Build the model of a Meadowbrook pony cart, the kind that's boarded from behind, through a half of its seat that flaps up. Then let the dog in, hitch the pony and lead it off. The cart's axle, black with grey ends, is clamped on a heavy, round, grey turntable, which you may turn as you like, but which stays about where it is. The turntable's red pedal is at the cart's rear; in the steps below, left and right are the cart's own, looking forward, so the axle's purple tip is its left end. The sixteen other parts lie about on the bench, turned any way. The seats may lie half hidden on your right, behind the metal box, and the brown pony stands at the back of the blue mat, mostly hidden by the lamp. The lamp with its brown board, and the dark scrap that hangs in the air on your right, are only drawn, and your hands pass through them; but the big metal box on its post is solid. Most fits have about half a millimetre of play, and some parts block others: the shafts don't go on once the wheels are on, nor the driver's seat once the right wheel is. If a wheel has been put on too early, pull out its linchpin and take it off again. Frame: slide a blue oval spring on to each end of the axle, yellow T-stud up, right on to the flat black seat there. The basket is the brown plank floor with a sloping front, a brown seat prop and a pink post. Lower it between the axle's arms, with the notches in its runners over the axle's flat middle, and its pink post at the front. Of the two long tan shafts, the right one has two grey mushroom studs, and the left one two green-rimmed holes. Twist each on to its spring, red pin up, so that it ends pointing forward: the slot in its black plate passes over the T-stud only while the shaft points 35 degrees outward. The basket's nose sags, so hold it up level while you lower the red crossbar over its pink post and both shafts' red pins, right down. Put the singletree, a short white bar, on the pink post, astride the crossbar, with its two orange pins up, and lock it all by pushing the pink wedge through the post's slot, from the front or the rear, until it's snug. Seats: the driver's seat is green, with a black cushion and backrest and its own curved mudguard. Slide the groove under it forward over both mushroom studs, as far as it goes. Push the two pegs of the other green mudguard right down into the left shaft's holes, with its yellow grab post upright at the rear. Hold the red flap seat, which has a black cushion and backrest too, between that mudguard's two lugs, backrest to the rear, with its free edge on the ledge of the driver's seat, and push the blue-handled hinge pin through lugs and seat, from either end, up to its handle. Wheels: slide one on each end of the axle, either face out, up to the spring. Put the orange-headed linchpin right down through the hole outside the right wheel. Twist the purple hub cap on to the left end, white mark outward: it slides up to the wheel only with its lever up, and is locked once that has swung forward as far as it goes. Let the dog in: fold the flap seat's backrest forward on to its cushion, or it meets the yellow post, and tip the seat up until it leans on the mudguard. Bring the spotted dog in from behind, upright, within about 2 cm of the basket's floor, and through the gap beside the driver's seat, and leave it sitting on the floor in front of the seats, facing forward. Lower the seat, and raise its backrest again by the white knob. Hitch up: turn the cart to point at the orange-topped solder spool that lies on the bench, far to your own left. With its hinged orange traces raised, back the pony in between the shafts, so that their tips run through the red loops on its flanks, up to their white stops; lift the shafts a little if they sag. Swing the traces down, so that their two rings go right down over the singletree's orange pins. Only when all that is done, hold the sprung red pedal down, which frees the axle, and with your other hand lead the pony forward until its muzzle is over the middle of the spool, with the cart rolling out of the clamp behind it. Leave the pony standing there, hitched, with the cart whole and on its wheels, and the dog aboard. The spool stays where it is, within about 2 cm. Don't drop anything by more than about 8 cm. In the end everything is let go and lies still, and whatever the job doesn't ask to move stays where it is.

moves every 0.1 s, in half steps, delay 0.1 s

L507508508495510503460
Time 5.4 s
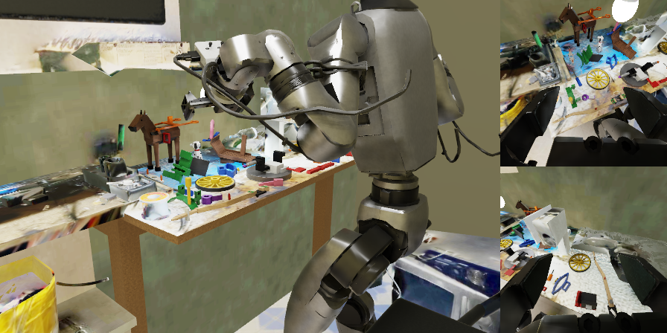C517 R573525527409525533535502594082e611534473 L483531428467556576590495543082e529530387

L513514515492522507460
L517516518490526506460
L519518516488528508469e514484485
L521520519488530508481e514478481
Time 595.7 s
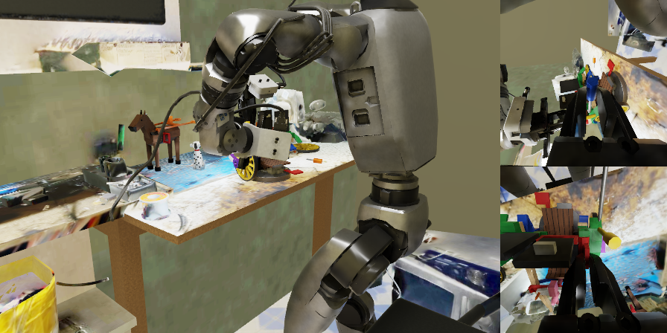C517 R502547474509599492418502443005e538486493 L515548450558526577482597481012e500499394

L504496509
L505496507
L504496509
L504496509
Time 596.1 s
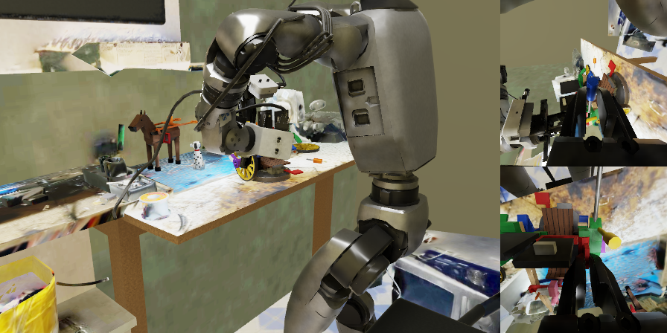C517 R502547474509599492418502443005e538486493 L516548451558526577482597481012e500499394

L504498509
L506496510
L506496510
L508496510
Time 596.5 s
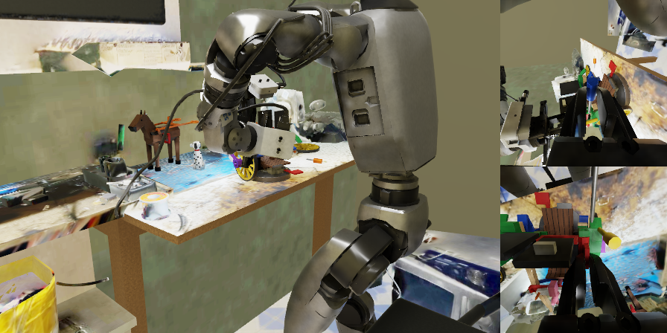C517 R502547474509599492418502443005e538486493 L517548451558526577482596481012e500499394

L506496510
L506496510
L505496507
L503496507
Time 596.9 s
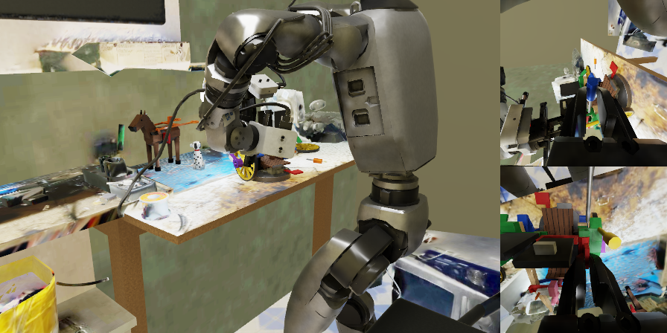C517 R502547474509599492418502443005e538486493 L518548452558526577482596481012e500499394

L503496505
L501498504
L501496504
L501498504
L501498504
L501498504
L501498504
L501498504
L501496504
L500496502
L500498502
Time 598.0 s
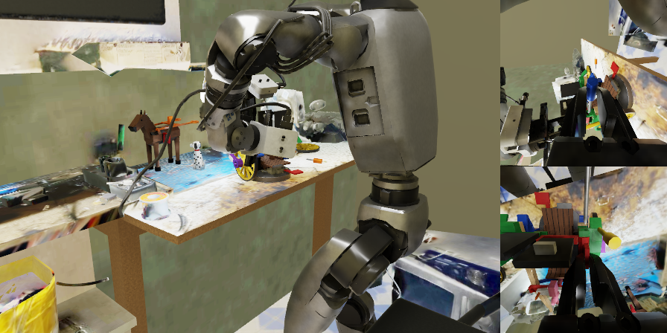C517 R502547474509599492418502443005e538486493 L518548453558525578482597482012e500499394

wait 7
L500498500
L502498500
hold
hold
hold
hold
L500500502
R500498500 L497498505498498500490
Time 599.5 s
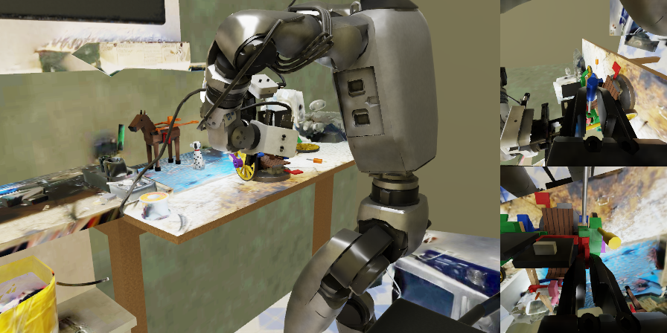C517 R502547474509599492418502443005e538486493 L518548453558525578482597482012e500499394

L496498507
L496500509
L496500507
L494502507
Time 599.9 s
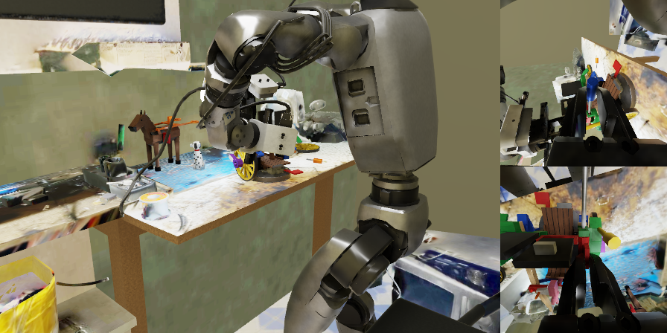C517 R502547474508599492418502443005e538486493 L518547454557526578482597481012e500499395

L492502507
L494502507
L495502505
L495502505
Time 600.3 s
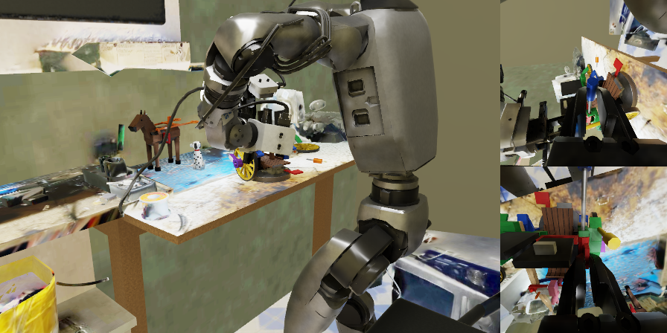C517 R502547474508599492418502443005e538485493 L517548455557526578482597481012e499500395

L494502507
L494500507
L494500507
L494500507
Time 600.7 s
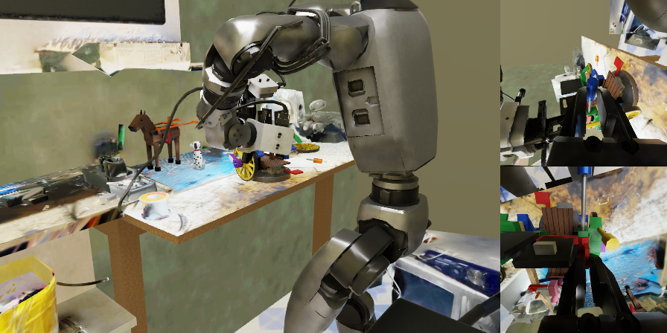C517 R502546474508599492418502443005e538485493 L517548456557526578482597481012e499501396

L494502507
L492502509
L492502509
L492502507
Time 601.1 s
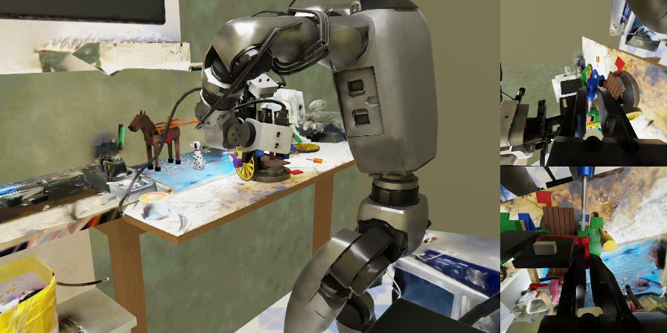C517 R502546474509599493418503443005e538485493 L517548457558525577483597481012e499501396

L492502507
L492502507
L493502505
L493502505
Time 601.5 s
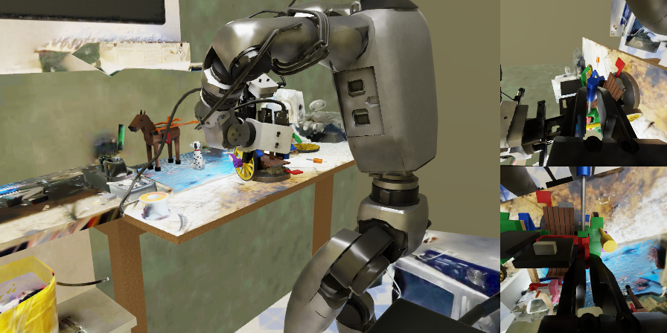C517 R502546474509599493418503443005e538485493 L517548457559525577484597480012e499502396

L493500505
L493500505
L493502505
L493502505
L493502505
L493502505
L491502504
L495502503
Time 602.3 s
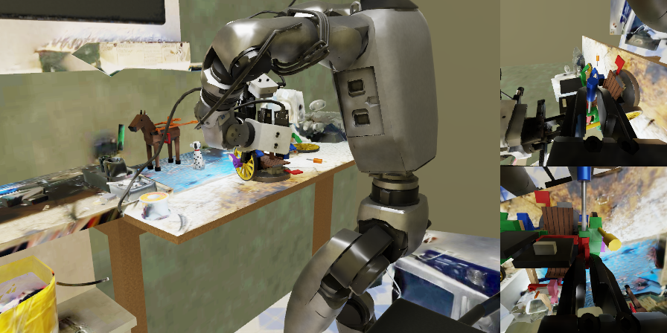C517 R501546474508599492418502443005e538485493 L516548457558526577483597481012e498502396

L495500503
L495500503
L495500503
L496502501
L496502501
L496502501
L496502501
L496502501
R500500500500500502514 L498500502
R502500500500500502505 L498498502498500500490
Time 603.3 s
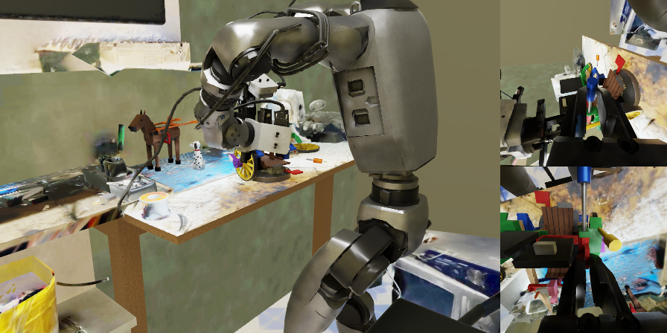C517 R502546474508599492418502443006e538485493 L516548457558526578483597481012e498502396

L497498503
R499500506 L495498503498498498490
R497500505 L493500505
R497500505 L492500507
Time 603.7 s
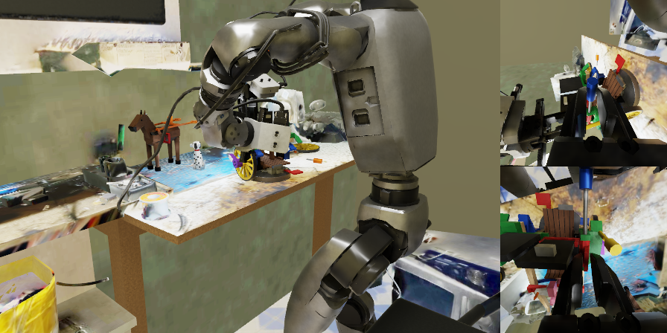C517 R502546473508599492419502442009e539485494 L516548458558526577484597480012e498502396

R497500505 L494500507
R497500505 L492500507498500500490
R497500505 L492500507
R499500506 L495500505
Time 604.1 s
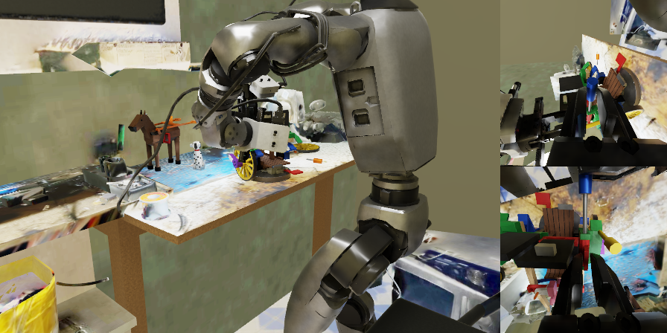C517 R502546473508599492418502442009e539485494 L515548458558526577484597479012e498502397

R499502504 L495500503
R499502504 L495500503
R499502504 L497500503
R499502504
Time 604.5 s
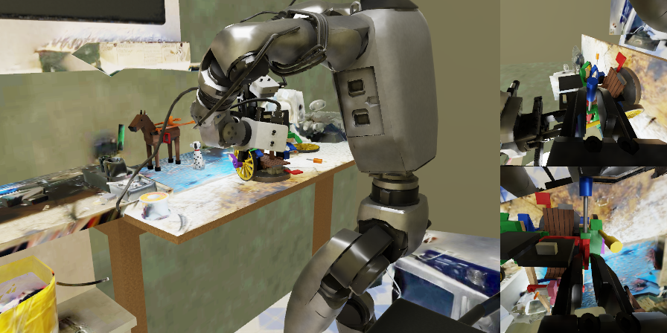C517 R502546473508599492418502442009e539485494 L514548459558526577484596479012e498503397

R499502504
R499500506
R499500506
R497500505
R497500505
R497500505
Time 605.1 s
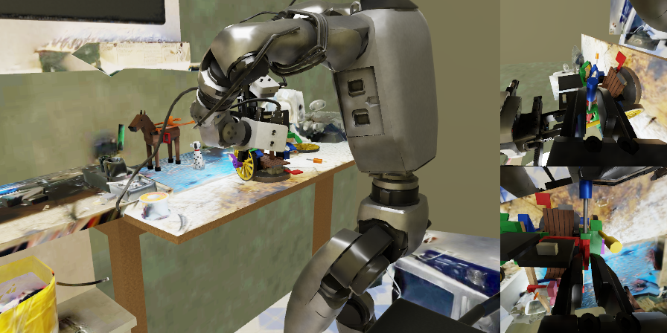C517 R502546473508599492418501442009e539485494 L514548459558526577484596479012e498503397

R499502504
R499502504
R499502504
R499492504 L498498500
R499482506 L498498498500502500490
R499476504
R499478504
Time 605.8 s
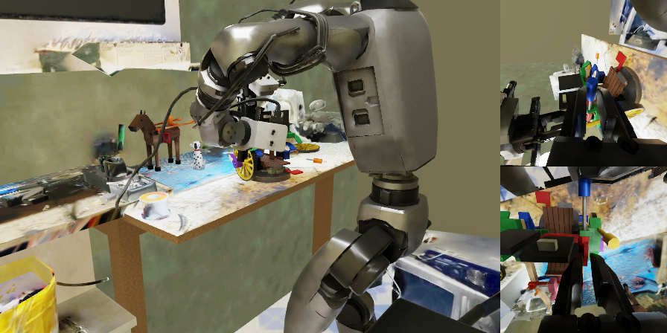C517 R501545474507599492418501443009e539484494 L514548459558526577484596479012e498503397

R500482502 L500500498500504500490
R500482502
R499480504 L500500498498504500490
R499482506
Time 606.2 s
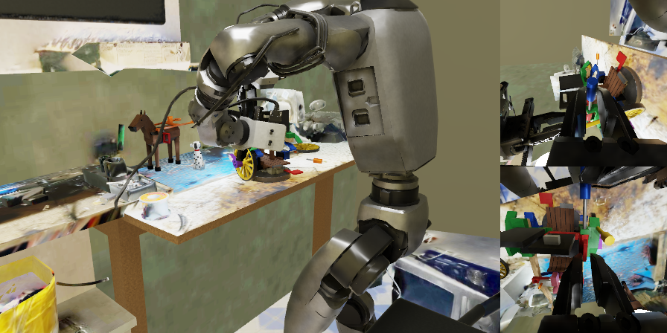C517 R501541474507599492418501443009e539482494 L514547459559526576484596479012e497503398

R499484504
R500488502 L498502498500502500490
R500490502 L498502500500504500490
R497494503 L498502500498506500490
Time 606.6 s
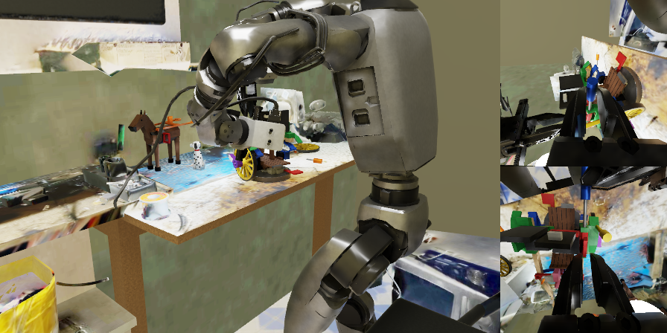C517 R501539474508599492418502442009e540481494 L514547459560526575484597479012e497503398

R499496504 L498502502
R499498504 L497502503
L497502505
L495502505
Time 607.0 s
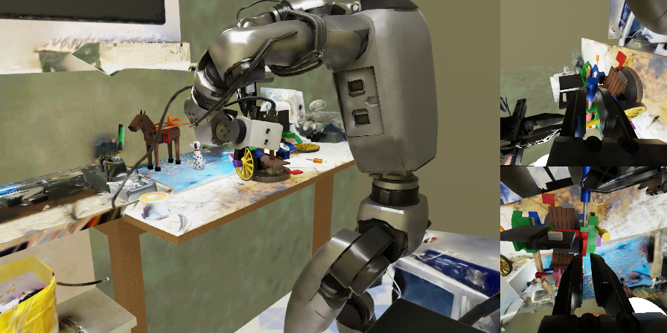C517 R501539474507599492418502442009e540481494 L513547460562527574484596479012e497504399

L495502505
Re499492494 L495502505
Re500492492 L497502503
L497500503
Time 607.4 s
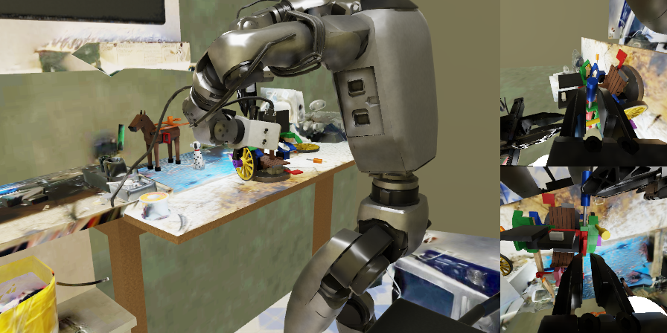C517 R501538474507599492418501443009e540480494 L513548461562527574484596479012e496505400

R500504502 L497500505
L496500507
L497502505
L497500505
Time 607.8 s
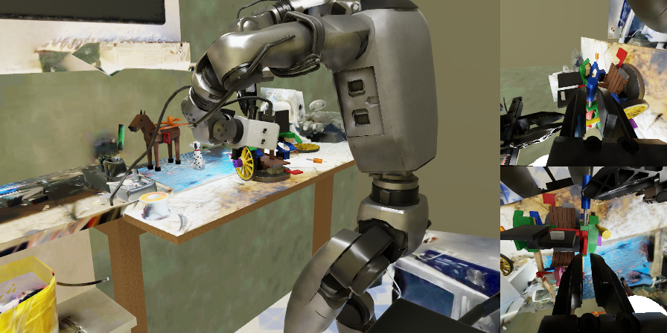C517 R501538474507599492418501443009e540480493 L512548461562527574483596479012e496505400

L495500505
L494500507
L497500505
L497500503
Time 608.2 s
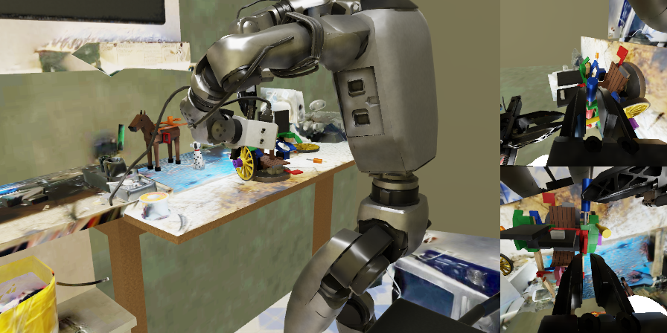C517 R501538474507599492418502443009e540480493 L512548462562527574484596479012e496506401

hold
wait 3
L500500502504498501490
L500500502505498503490
L500502500507498504490
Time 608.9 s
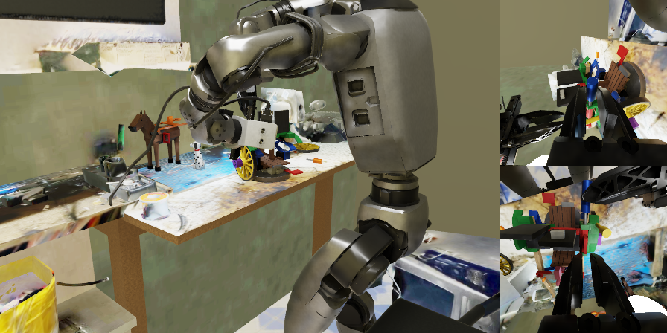C517 R501538474507599492418502443009e540480493 L511548462562527574484596479012e496506401

L500502498507500506490
L500502498507500506490
L500502500505500505490
L500500502
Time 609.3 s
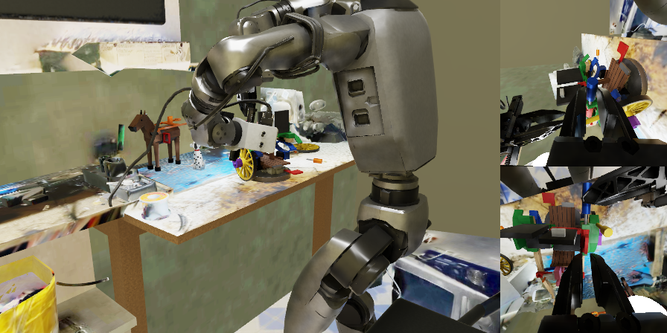C517 R501538474507599492418502443009e540480493 L511549463560525576481597483012e496507401

L497500503
L497500505
L496500507
L497500505
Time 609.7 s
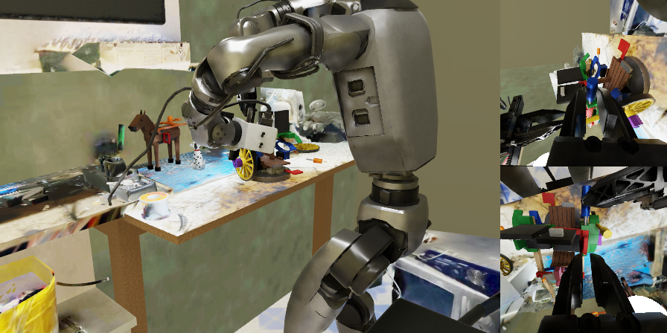C517 R501538474507599492418502443009e540480493 L510548464560525576480597484012e496507401

L497500505
L497500505
L494500507
L494500507
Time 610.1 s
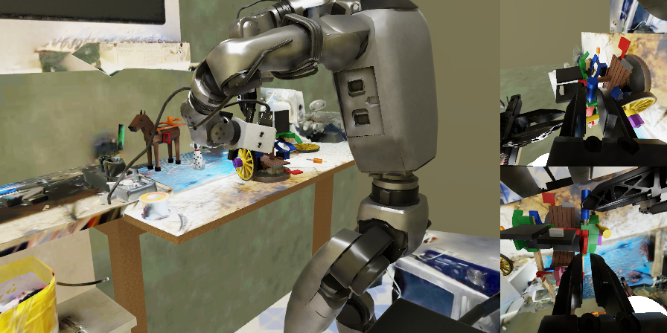C517 R501538474507599492418502443009e540480493 L510549465560526575480597483012e495507402

L497500505
hold
hold
hold
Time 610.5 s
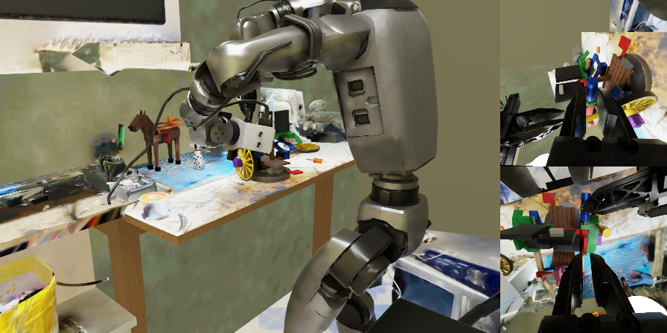C517 R501538474507599492418502443009e540480493 L510549465561526575480597483012e495508403

hold
L500498502
L497498503
L497498505
L496498507
L497498505
L497498505
L495498505
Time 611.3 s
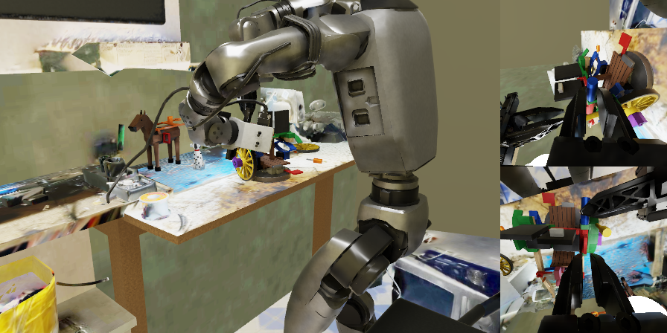C517 R501538474507599492418502443009e540480493 L509549466561526575480597483012e495508403

L497498505
L497498503
L497498503
L497498503
